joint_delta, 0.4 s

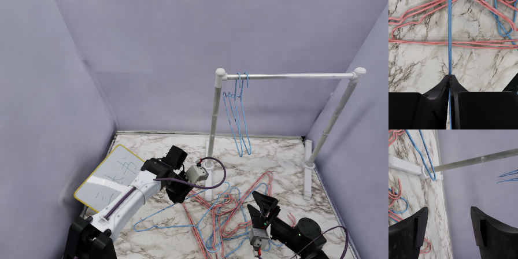R joints 23 42 16 19 -27 -75, 266 -141 210, 64 76 -10, 30 -13 94, 63. L joints -27 95 84 -59 20 28, 294 111 156, 12 -44 -89, -87 -48 12, 3. Camera -47 62 896, 69 1 -72, 3 -100 1

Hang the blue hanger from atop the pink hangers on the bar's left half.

R454593492526302309501 L540543548409620788497
